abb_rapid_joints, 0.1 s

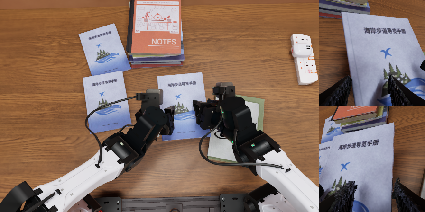R joints 26 64 28 -5 -3 26, 294 -103 135, 70 37 -61, 18 -92 -36, 43. L joints -47 76 34 4 -12 -38, 282 11 127, 68 -41 -61, -19 -90 39, 43. Camera 32 35 897, 32 -1 -95, -3 -100 0
T_ROB_R: MoveAbsJ [26.0,63.7,28.2,-5.1,-2.7,25.9], vmax, fine, tool0;
T_ROB_R: g_MoveTo 43.5;
T_ROB_L: MoveAbsJ [-46.6,76.2,34.1,3.7,-12.4,-37.9], vmax, fine, tool0;
T_ROB_L: g_MoveTo 43.1;

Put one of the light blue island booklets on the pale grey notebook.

T_ROB_R: MoveAbsJ [15.2,50.6,22.6,-11.8,-19.5,18.9], vmax, fine, tool0;
T_ROB_R: g_MoveTo 42.9;
T_ROB_L: MoveAbsJ [-56.0,83.6,42.1,6.8,-13.2,-42.2], vmax, fine, tool0;
